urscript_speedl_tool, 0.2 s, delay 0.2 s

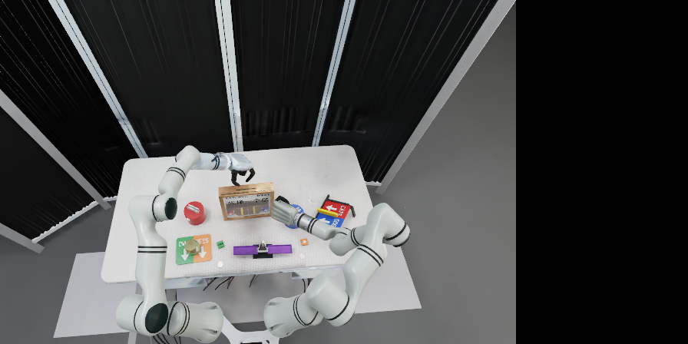R 97 1086 547, 20 84 51, -97 10 21, 0, tips -12 101 98, -31 107 128, -29 87 77, -41 86 60, -60 81 55. L -75 996 609, 16 84 -52, 81 19 56, 31, tips 17 93 114, 42 118 138, 36 84 80, 49 85 63, 64 81 53. Camera 1233, -1 83 55, 100 1 0

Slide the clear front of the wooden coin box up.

speedl(in_tool([0.036, 0.146, 0.010, -0.11, -0.37, -0.28]), a=5) # right
rq_move(255) # right
set_thumb([0.000, 0.000, 0.000]) # right
set_index([0.000, 0.000, 0.000]) # right
set_middle([0.000, 0.000, 0.000]) # right
set_ring([0.000, 0.000, 0.000]) # right
set_little([0.000, 0.000, 0.000]) # right
speedl(in_tool([0.000, 0.000, 0.000, 0.00, 0.00, 0.00]), a=5) # left
rq_move(182) # left
set_thumb([0.000, 0.000, 0.000]) # left
set_index([0.000, 0.000, 0.000]) # left
set_middle([0.000, 0.000, 0.000]) # left
set_ring([0.000, 0.000, 0.000]) # left
set_little([0.000, 0.000, 0.000]) # left
